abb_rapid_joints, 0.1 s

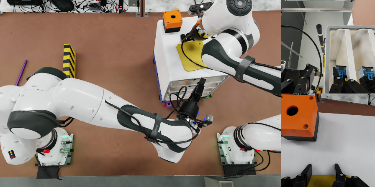R joints 16 -24 22 -134 -1 134 25, 425 -207 383, 42 11 -90, 24 -97 -1, 49. L joints -66 32 -32 -100 118 100 -36, 202 -240 372, 88 -47 0, 0 0 -100, 40. Camera -98 20 1039, 36 0 -93, -1 -100 -1
T_ROB_R: MoveAbsJ [15.6,-23.7,22.3,-133.6,-0.6,134.1,25.3], vmax, fine, tool0;
T_ROB_R: g_MoveTo 49.4;
T_ROB_L: MoveAbsJ [-65.9,32.0,-32.4,-99.5,117.9,100.4,-36.4], vmax, fine, tool0;
T_ROB_L: g_MoveTo 40.1;

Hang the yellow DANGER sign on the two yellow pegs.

T_ROB_R: MoveAbsJ [16.6,-30.4,24.0,-138.5,0.7,130.2,30.7], vmax, fine, tool0;
T_ROB_R: g_MoveTo 50.2;
